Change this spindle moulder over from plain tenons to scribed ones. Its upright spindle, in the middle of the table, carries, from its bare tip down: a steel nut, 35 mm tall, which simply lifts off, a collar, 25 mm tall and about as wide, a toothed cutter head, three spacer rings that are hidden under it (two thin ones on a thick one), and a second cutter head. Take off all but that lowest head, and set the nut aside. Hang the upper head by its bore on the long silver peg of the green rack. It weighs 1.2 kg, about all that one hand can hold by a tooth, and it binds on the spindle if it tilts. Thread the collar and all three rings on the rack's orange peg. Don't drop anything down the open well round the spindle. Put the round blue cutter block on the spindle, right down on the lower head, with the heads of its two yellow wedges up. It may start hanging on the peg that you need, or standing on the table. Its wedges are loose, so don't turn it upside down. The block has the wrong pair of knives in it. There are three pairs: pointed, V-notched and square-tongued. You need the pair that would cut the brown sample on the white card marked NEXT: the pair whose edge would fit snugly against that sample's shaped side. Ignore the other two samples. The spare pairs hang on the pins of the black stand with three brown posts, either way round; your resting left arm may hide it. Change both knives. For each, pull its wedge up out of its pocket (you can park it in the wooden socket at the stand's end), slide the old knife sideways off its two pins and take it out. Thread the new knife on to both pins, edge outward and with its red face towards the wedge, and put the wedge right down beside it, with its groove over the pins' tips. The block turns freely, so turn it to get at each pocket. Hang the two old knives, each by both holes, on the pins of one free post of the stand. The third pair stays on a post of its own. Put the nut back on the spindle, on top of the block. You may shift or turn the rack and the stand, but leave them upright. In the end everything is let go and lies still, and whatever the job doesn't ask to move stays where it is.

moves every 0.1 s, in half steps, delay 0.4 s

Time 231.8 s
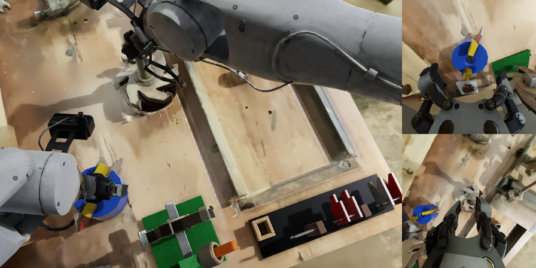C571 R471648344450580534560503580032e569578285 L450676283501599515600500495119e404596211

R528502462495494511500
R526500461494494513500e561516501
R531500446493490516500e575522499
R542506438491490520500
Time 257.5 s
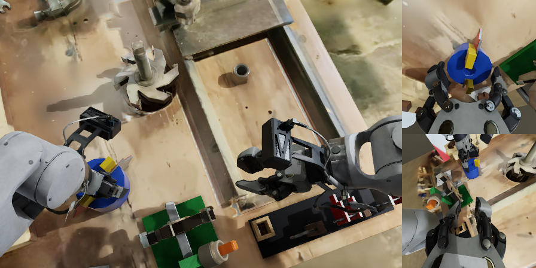C571 R516658286411545498510524597032e643601264 L452686289509599513590498457098e407601216

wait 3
R494504522507496490500 L499502493501488503522
R489506543515492481500 L496502485503478503522
R481502555522492477500 L500502487502488501515
R482500549518492480500 L501502494
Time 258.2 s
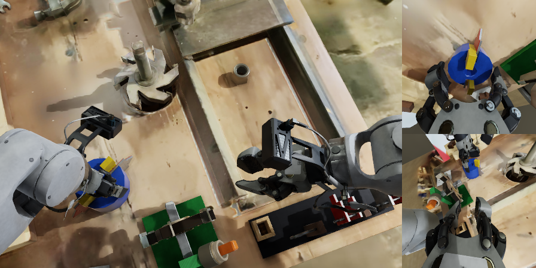C571 R516658286411545498510524597032e642601264 L452686289509599513590498456098e407601217

R486498531513494486500
R490500526509496489494 L501504498
R492502523509496489494 L501508498
R492500523509496489500 L499510497
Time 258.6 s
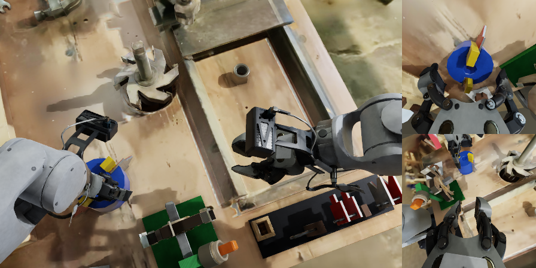C571 R514660294417556499508513599032e637597269 L451686288505599515594500465119e406601215

R493500516506496492500 L498508499
R493500515505498494500 L500506500
R496500514505498494500 L500506500
R497500507 L500508500
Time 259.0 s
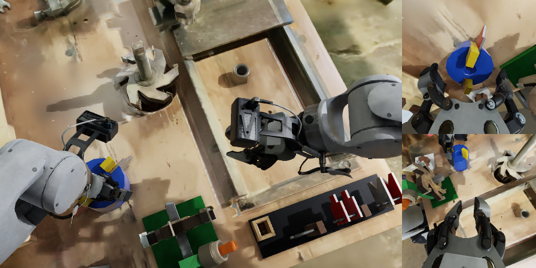C571 R513660300423563501506505600027e632594274 L451687287506599515593500464119e406601215

L500512500
L499514502
L500510500499500502477
L500504500499500502477
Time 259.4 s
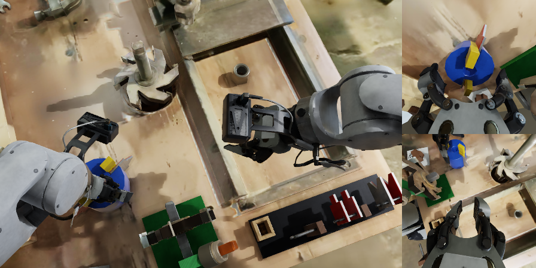C571 R512661303426567503504501600027e630593276 L451688287506599515593500464119e406601215

L500500500500500500485
L500500500500500500487
L500500500500500500487
L500500500500500500487
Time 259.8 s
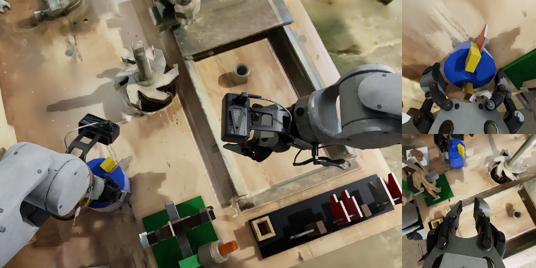C571 R512661303426567503504500600027e629593276 L451690287505599515593500464111e406602216

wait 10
L500498500
L500494500
L500492500
L502490501
L502490510500516500490
L500490520503532499490
L496492527503538499490
L496492527502538501490
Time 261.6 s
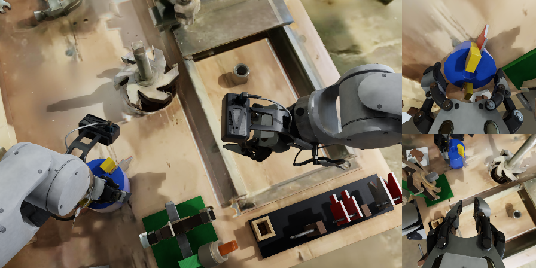C571 R512661303426567503504500600027e629593276 L451690287505599514593500464110e406602216

L499492526504538502490
L500492524503538499490
L499492526503536499490
L497492530504536502490e510510516
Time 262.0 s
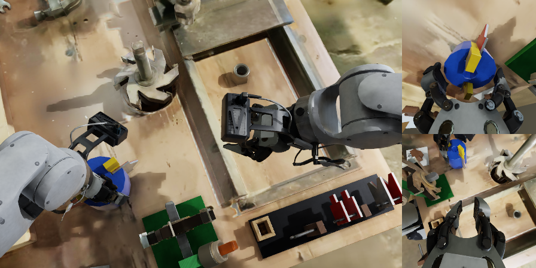C571 R512661303426567503504500600027e629593276 L451690289509599511583499444110e407601217

L500492529502532501490e512510517
L503492528503526499490
L503492528503518499490
L502492529503512499490
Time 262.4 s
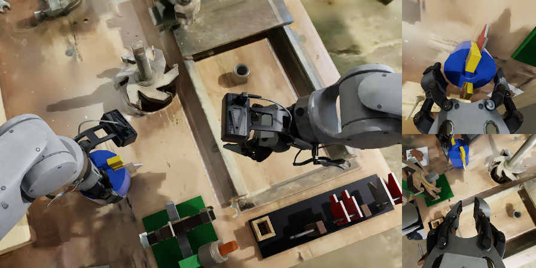C571 R512661303426567503504500600027e629593276 L451690292512599509564499423110e409601221

L502492529503510499490
L500492529503508499490
L500492529503508499490
L502490529503506499490
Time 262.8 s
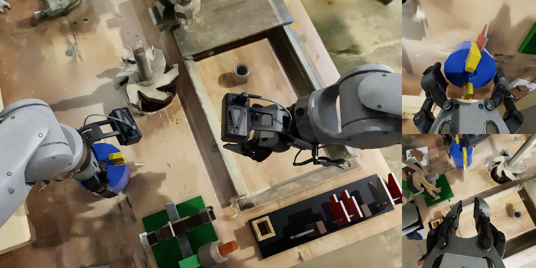C571 R512661303426567503504500600027e629593276 L451690296513599506549499413110e411602224

L503490528503506499490
L503492528503508499490
L502492529503508499490
L502490529503506499490
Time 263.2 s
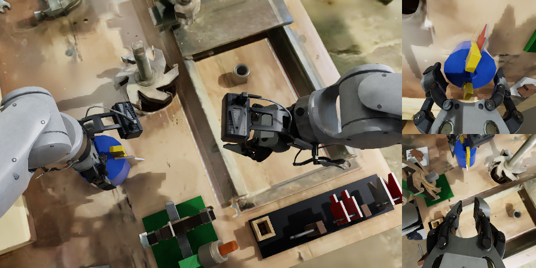C571 R512661303426567503504500600027e629593276 L450690300513599506544499410110e414603227

L503490528503506499490
L503492528503506499490
L503492528503506499490
L502492525501506498490
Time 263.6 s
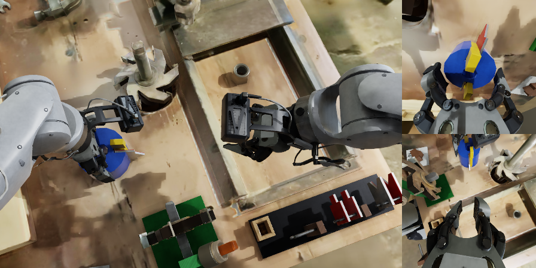C571 R512661303426567503504500600027e629593276 L450690304513599505539499408110e417603231

L503494517
L503494517503504499490
L503494517503506499490
L504492520
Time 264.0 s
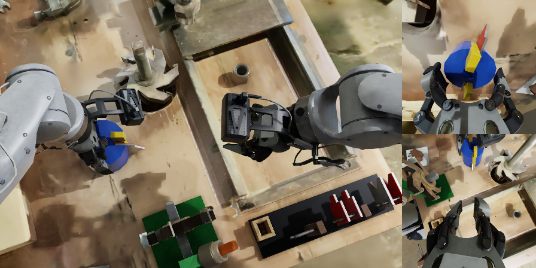C571 R512661303426567503504500600027e629593276 L450690308514599504534499406110e419604234

L504492515
L505498509e506488507
L504502506e504488506
L499498506
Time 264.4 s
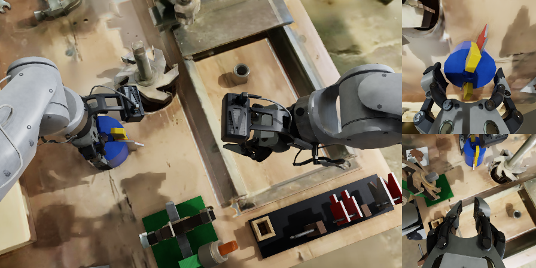C571 R512661303426567503504500600027e629593276 L450690310514599504531500405110e421604236

L500498504
L501498503
L501498503
L501498503
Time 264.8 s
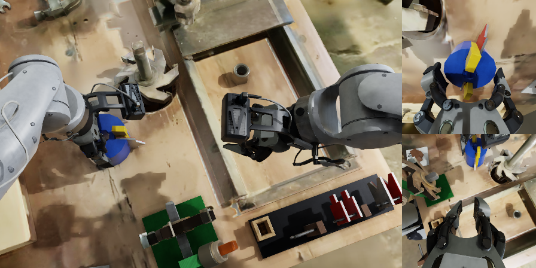C571 R512661303426567503504500600027e629593276 L450690311514599504531500405110e423603237

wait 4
L499498502501502498514
L499498502501502498510
L500498500500500500508
hold
hold
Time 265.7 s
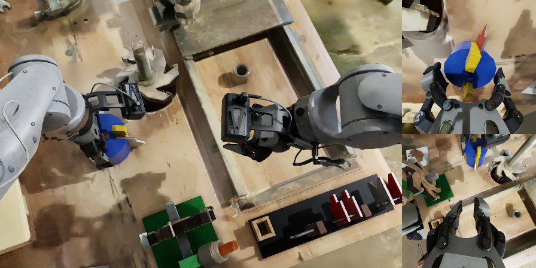C571 R512661303426567503504500600027e629593276 L450690312514599505531500405111e423603237

hold
hold
hold
hold
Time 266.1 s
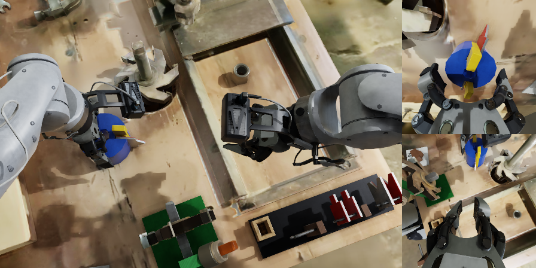C571 R512661303426567503504500600027e629593276 L450689312514599505530500405119e422602237

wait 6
L500470500
L500440500
L498420505503498499500
L498444505
R475514506 L497462501499488493500
R448528512 L501470494498480486500
R446530508 L495472496500478487500
R444532507 L496478494500478487500
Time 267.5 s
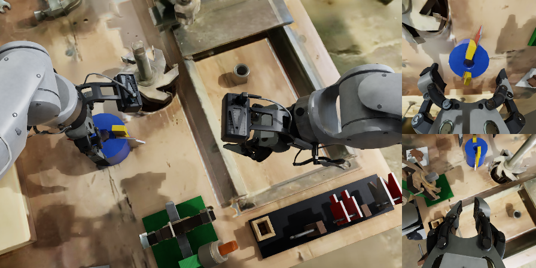C571 R512661303426567503504500600027e628593277 L450679312515599505531500405119e421597235

R440536512 L498480495499476484500
R445532510 L496484494500480487500
R445532510 L498486495500478485500
R439534514 L501486494499476482500
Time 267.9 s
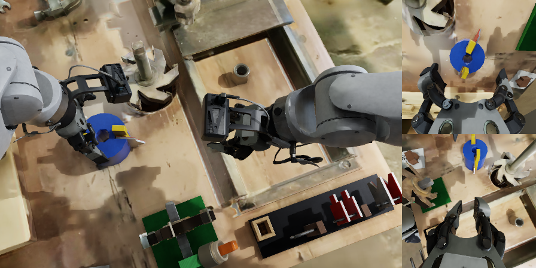C571 R503665305426567503504500600027e621593282 L450674310523597506543495410119e418595232

R445532510 L498490495498478486500
R445534506499498502500 L499492493499478484487
R441538508 L502490492498474481487
R456532504 L497494492498480486491
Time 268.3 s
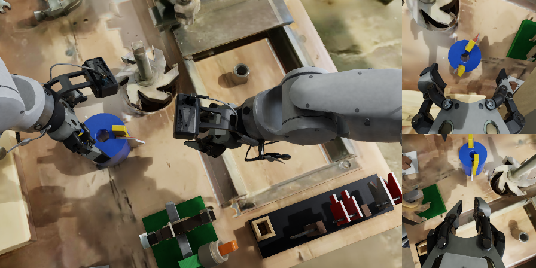C571 R494671307426567503504500600027e611596287 L450672309531595509554490417119e415595229

R458532501 L499494493499478484481
R453538501 L502492492497470479482
R468528498 L497494488497466477481
R488512497 L499496488497468477491e477524454
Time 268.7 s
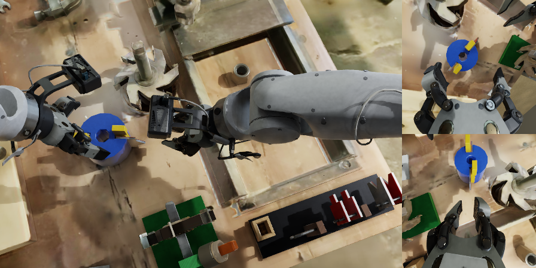C571 R482678310426567502504500600027e597601290 L450669307541590514567481428107e410596223

L497498488497468477495e479524455
L499498488496468476500
L499498488496468476500
L499500488497466477500
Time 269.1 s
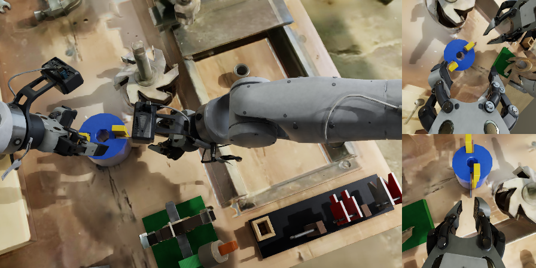C571 R475684310426567502503501600027e590605291 L450668306550584522577469444085e406597216

L497502488497466479500
L500502487497468479500
L499502488497468477500
L499504488496468476500
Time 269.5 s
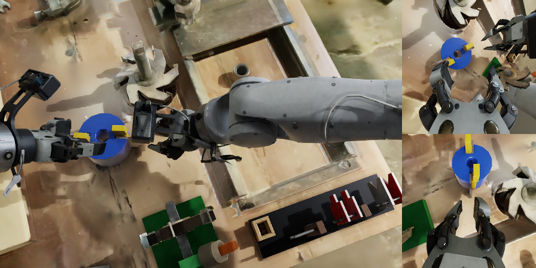C571 R475684310426567502503501600027e590605291 L449667304557575533581454464083e403600207

L497506488496468476500
L499506488497468479500
L497508488497468479500
L499508488496468476500e497514459
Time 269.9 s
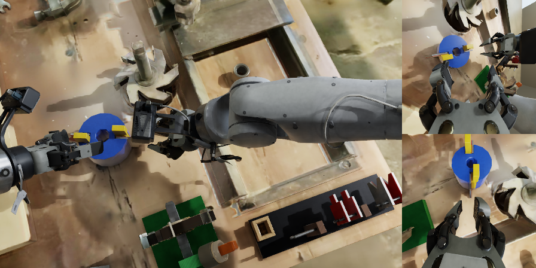C571 R475684310426567502503501600027e590605291 L449667302559566546579441484083e400602198

L497510488496466476500e498514462
L500510487496468476500
L500510487495468478500
L499510488495468478500
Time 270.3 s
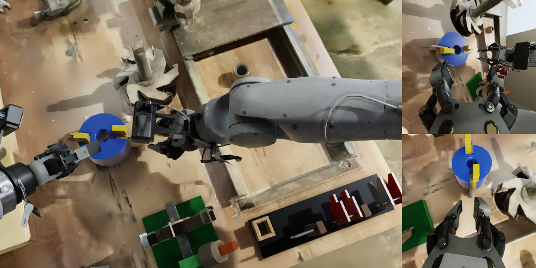C571 R475684310426567502503501600027e590605291 L448668300558558557571430501083e399603191

L500512487495468478500
L500516487495468478500
L500516487495468478500
L500514487496468476500
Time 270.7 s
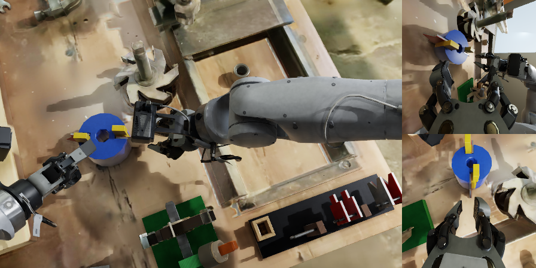C571 R475684310426567502503501600027e590605291 L448669299550550571553418520083e399605184

L500514487497468477500
L501516487495468478500
L501516487495468478500
L503514488497470477500
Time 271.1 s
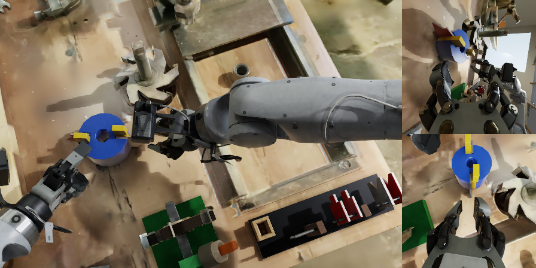C571 R475684310426567502503501600027e590605291 L447671297540544581533411532083e399605180

L503516488496472476500
L505516489495472478500
L505510494498480486500
L508512493498482486500
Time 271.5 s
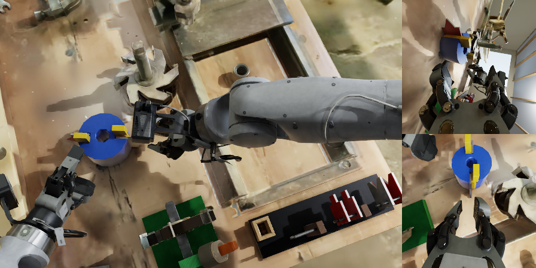C571 R475684310426567502503501600027e590605291 L446672295526540588509408539083e399606179

L502512492496474480500
L506512492496482485500
L508506497498496495500e503514497
Le502510495
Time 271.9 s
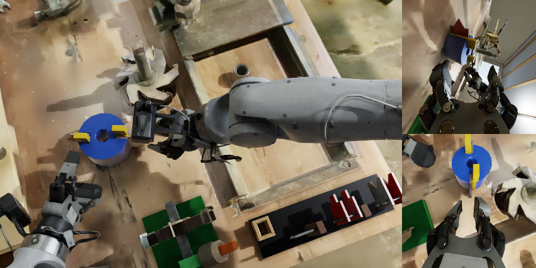C571 R475684310426567502503501600027e590605291 L445675294515539591490409540083e400609179

hold
hold
hold
hold
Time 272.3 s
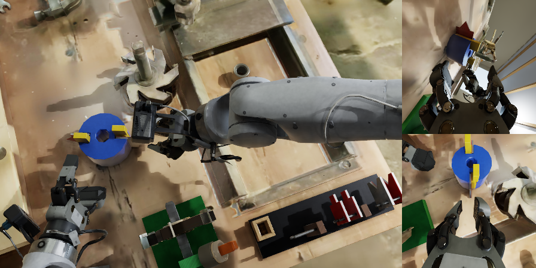C571 R475684310426567502503501600027e590605291 L446676293509539592479411540083e400611180

hold
hold
hold
hold
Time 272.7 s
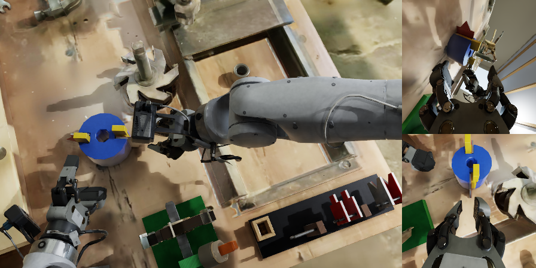C571 R475684310426567502503501600027e590605291 L446676293509539591479411540083e400611180

hold
R488512503
R476522504
R469530501
R468530498
R468530498
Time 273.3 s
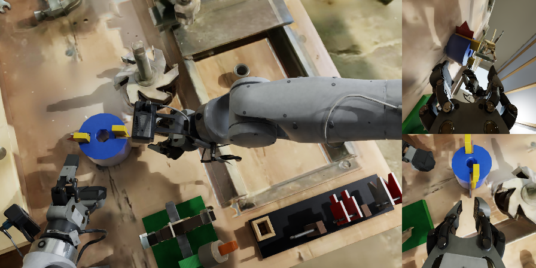C571 R475684310425567502504501600027e589605291 L446676293509539592479411540083e400611180

R468530498501500498500
R478518499501500498473
R490506498500500500473
R498500499500500500486
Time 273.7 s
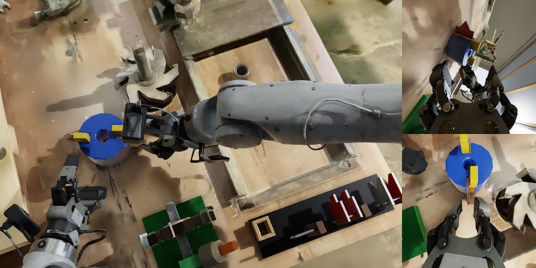C571 R469690311425567503504500600027e583609291 L446676293509539591479411540083e400611180

hold
hold
hold
R499492502487500494496
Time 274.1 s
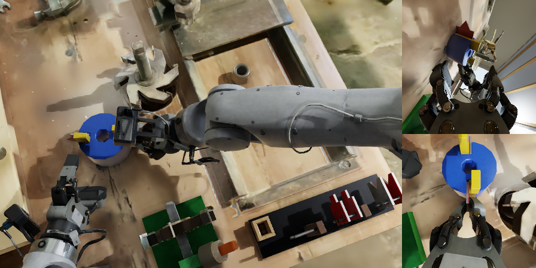C571 R466692311426567503504500600005e579611290 L446676293509539591479411540083e400611180

R498482505475500487496
R494474513474500486495
R491472516474500486495
R490474517474500486495
R487474518474502486495
R486474520473502488495
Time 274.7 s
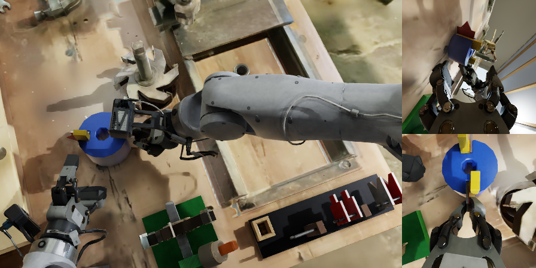C571 R466691311430571495504512599005e576610290 L446676293509539591479411540083e400611180

R485476519473502488495
R487484514485502493495
R489494506
R496498500
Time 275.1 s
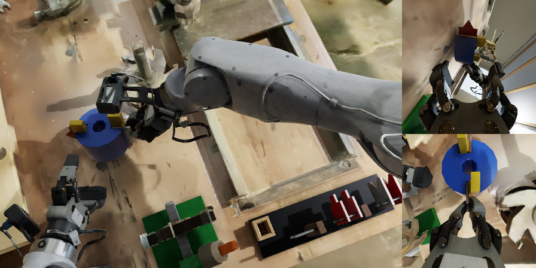C571 R465686314439576479507531595005e567610288 L446676293509539591479411540083e400611180

hold
hold
hold
hold
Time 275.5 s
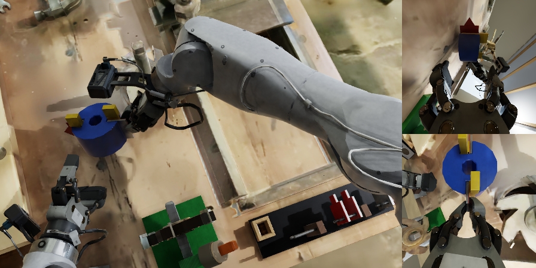C571 R464684316442577473509539592005e558612285 L446676293509539591479411540083e400611180

L501508516504502502500
L504518535505502504500
L504522544505502504500
L504520544505502504500
L502516543
L503512541
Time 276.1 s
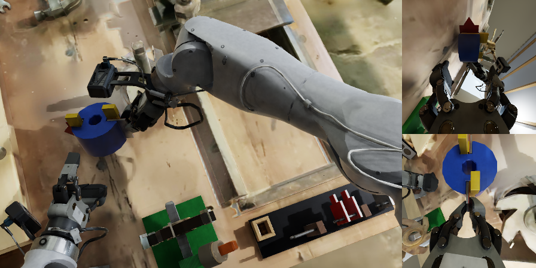C571 R464684316442577473509539591005e558612285 L446677295509538592480410539083e400613181

L502504525
L501504522
L500506524
L502504525
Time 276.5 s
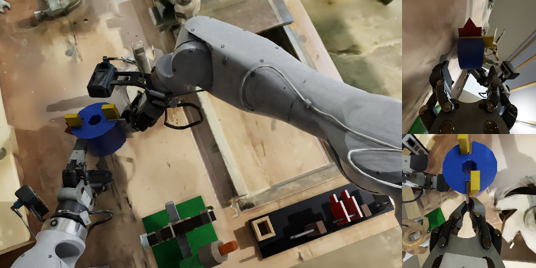C571 R464684316442577473509539591005e558612284 L447682303509537593483409538083e402618188

L500500515
L500500513
L500502515
L501502516
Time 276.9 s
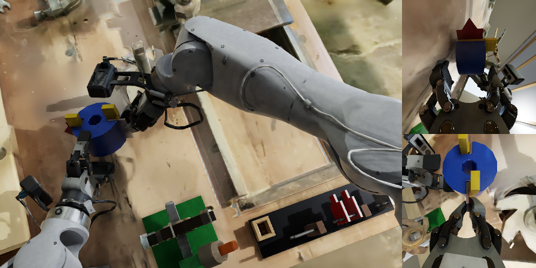C571 R464684316442577473509539591005e558612284 L448684308509537593483409538083e403621192

L500500515
L500500513
L500500513
L500500509500500500460
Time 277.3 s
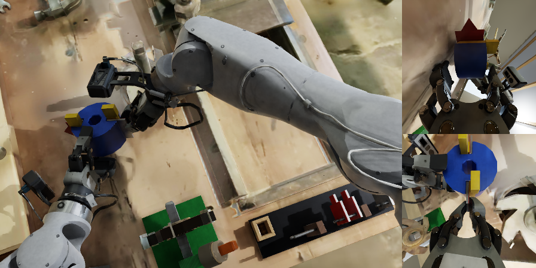C571 R464684316442577473509539591005e558612284 L448684310509536593483409538083e404622194

L498498505500500500460
L497496503500500500460
L497498501500500500460
L497500501500500500460
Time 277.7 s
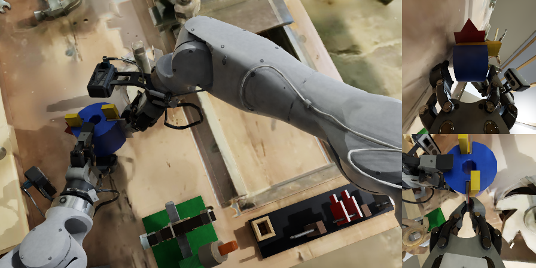C571 R464684316442577473509539591005e558612284 L448685312510537593483409538077e405623195

L497500501500500500460
hold
hold
hold
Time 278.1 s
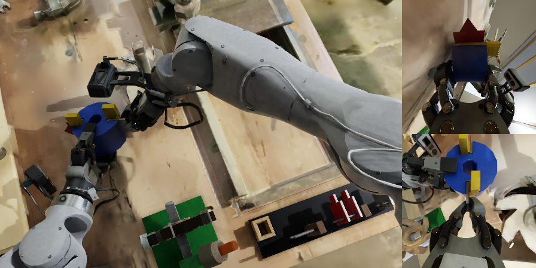C571 R464684316442577473509539591005e558612284 L448685313510536593483409538067e405623196

hold
R500500500500500500522
R500500500500500500522
R502502501500500500517
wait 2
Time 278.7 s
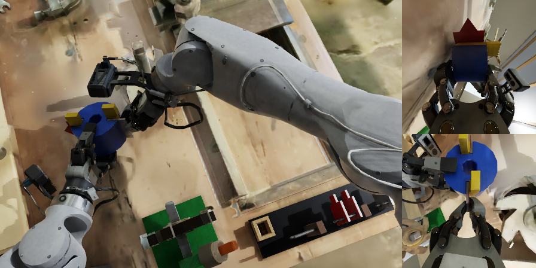C571 R464684316442577473509539591007e558612284 L448685313510536593483409538067e405623196

hold
hold
hold
hold
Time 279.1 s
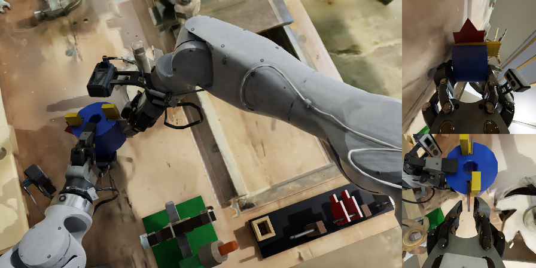C571 R463684316441576473509540591026e559612285 L448685313510536593483409538067e405623196

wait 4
R518476508
R535454516
R543440526
R545450536507504503496
R549462547514508508500
R545472545514510508500
R547484550516512507494 L502480501
R546488554521514512494 L502462501
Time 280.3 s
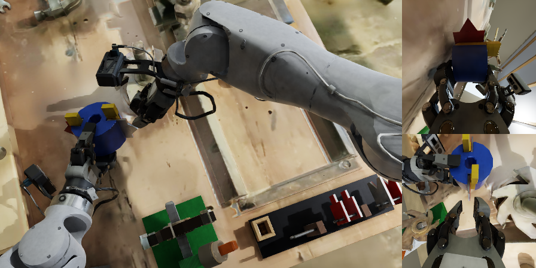C571 R470676319441576473509539592025e566607288 L448685313510536593483409538067e405623196

R541494545516512509500 L505458502
R541494545516512509493 L518438513511504501490
R542492552521514512494 L527428519516506503490
R539494544516512509500 L527434519516506503490
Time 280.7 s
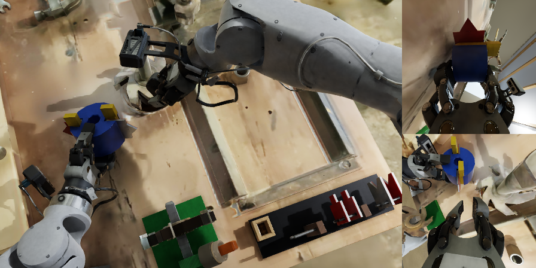C571 R478672328434574487513529595019e579603291 L447685312509538592483410539067e404622195

R541496545516512509500 L530432520518508504490
R542494552521514512500 L536424523522510506490
R540496542516512507500 L534428522521508503490
R540496542516512509489 L537430521521508503490
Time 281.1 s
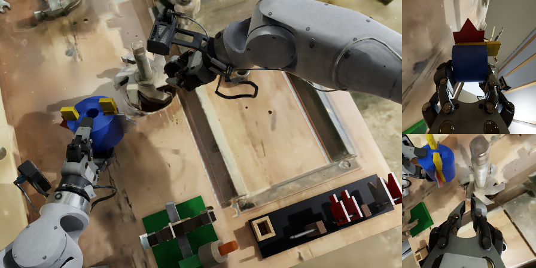C571 R486670338428570502520518596011e590602291 L449676313510534593485408536067e403620195

R540492551521514512489 L540426523522510506490e505510509
R541498545516512509500 L537430521520508505490e506512507
R520502518505506504500 L537432519519508502490
R505502502 L540432518520510505490
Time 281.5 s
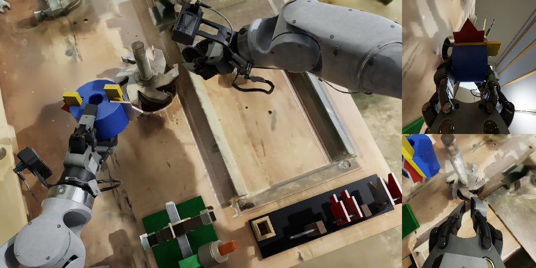C571 R493669348424563517527507596007e599602290 L453666316512525596490404526067e403619196

L538432517518508504490
L538428524519508502490
L541428530521510503490
L534436527518508504490
